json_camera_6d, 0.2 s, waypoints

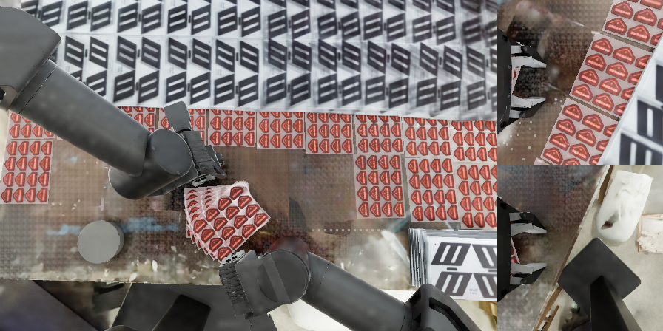R -11 238 720, -1 16 99, -92 38 -7, 55. L -108 9 753, -2 13 99, 92 -38 7, 56. Camera 756, 1 -14 -99
{"right": {"position": [-0.011, 0.238, 0.720], "rotation": [0.389, 0.911, -0.140, -0.921, 0.383, -0.066], "gripper": 0.055}, "left": {"position": [-0.108, 0.009, 0.753], "rotation": [-0.388, -0.915, 0.115, 0.922, -0.382, 0.070], "gripper": 0.056}}

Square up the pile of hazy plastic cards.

{"right": {"position": [-0.016, 0.226, 0.721], "rotation": [0.389, 0.911, -0.135, -0.921, 0.384, -0.065], "gripper": 0.055}, "left": {"position": [-0.103, 0.020, 0.750], "rotation": [-0.387, -0.915, 0.116, 0.922, -0.381, 0.071], "gripper": 0.055}}
